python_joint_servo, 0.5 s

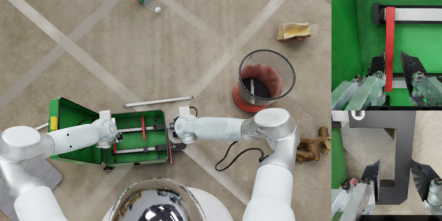R joints 2 64 -86 76 135 -13 43, 407 -117 29, 10 2 -99, 0 -100 -2, 36. L joints -11 -59 99 -77 -138 14 -33, 417 193 37, 8 0 -100, -2 -100 0, 20. Camera 99 -10 1425, 30 -3 -95, -10 -99 0
right.servo_j([0.032, 1.115, -1.502, 1.330, 2.352, -0.231, 0.749])
right.gripper.move(0.036)
left.servo_j([-0.196, -1.033, 1.733, -1.345, -2.417, 0.242, -0.581])
left.gripper.move(0.020)

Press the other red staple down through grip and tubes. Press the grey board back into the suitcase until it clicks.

right.servo_j([0.195, 1.028, -1.444, 1.593, 2.471, -0.230, 0.957])
right.gripper.move(0.031)
left.servo_j([-0.424, -0.886, 1.706, -1.617, -2.468, 0.283, -0.727])
